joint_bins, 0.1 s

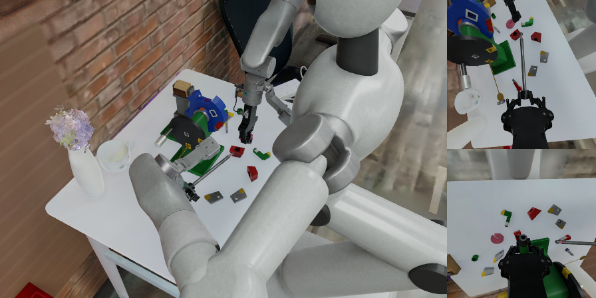R joints 114 30 -139 -123 -4 -4 39, 274 -85 101, 1 16 -99, 1 99 16, 20. L joints -45 75 66 -114 -13 5 -53, 323 183 117, 9 -54 -84, -93 25 -26, 22. Camera -76 710 983, 32 -60 -73, -88 -47 0

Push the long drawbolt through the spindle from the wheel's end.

121 134 137 130 115 115 131 0 128 128 128 128 128 128 128 0
